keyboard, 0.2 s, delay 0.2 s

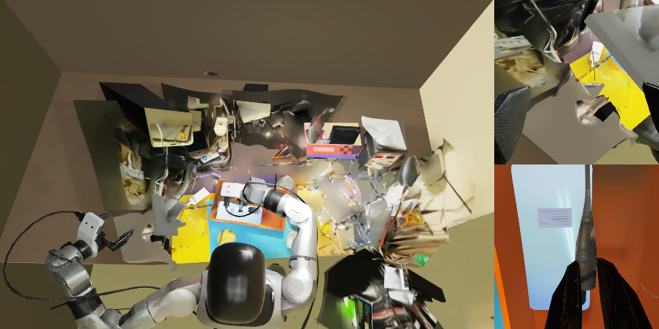R -14 1057 315, -25 97 2, 16 2 99, 11. L -351 852 191, 45 58 68, 85 -5 -53, 82. Camera 1113, 0 92 40, 100 0 0

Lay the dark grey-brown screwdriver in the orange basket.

R> f4 w1 x11
